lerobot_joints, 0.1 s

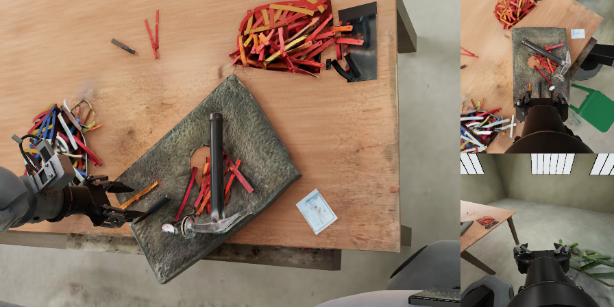R joints -131 50 110 122 50 -36 -55, 297 -458 254, 76 28 -59, 37 -93 2, 90. L joints 78 44 27 -98 -65 -17 32, 215 596 98, 7 -11 -99, -81 -59 1, 56. Camera 145 -39 874, 18 48 -86, 5 -88 -47
{"right_j1.pos": -130.8, "right_j2.pos": 50.3, "right_j3.pos": 110.2, "right_j4.pos": 121.6, "right_j5.pos": 50.0, "right_j6.pos": -35.6, "right_j7.pos": -55.1, "right_grip.pos": 100, "left_j1.pos": 78.1, "left_j2.pos": 44.1, "left_j3.pos": 26.9, "left_j4.pos": -98.2, "left_j5.pos": -64.9, "left_j6.pos": -17.5, "left_j7.pos": 32.3, "left_grip.pos": 63}

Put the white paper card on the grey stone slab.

{"right_j1.pos": -130.8, "right_j2.pos": 50.3, "right_j3.pos": 110.2, "right_j4.pos": 121.6, "right_j5.pos": 50.0, "right_j6.pos": -35.6, "right_j7.pos": -55.1, "right_grip.pos": 100, "left_j1.pos": 78.0, "left_j2.pos": 44.2, "left_j3.pos": 26.8, "left_j4.pos": -98.4, "left_j5.pos": -64.9, "left_j6.pos": -17.5, "left_j7.pos": 32.2, "left_grip.pos": 62}
